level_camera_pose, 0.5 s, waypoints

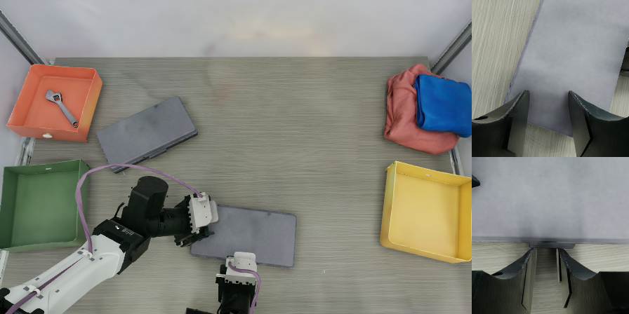R 5 844 55, 10 53 85, 99 -2 -10, 22. L -66 806 154, 82 55 16, 20 0 -98, 45. Camera 863, 0 93 37, 100 0 0
R501711264510553585599498490022 L484701289582555516520500402045

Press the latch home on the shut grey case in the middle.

R502711262511554584599499488028 L482704286579559514521495402044
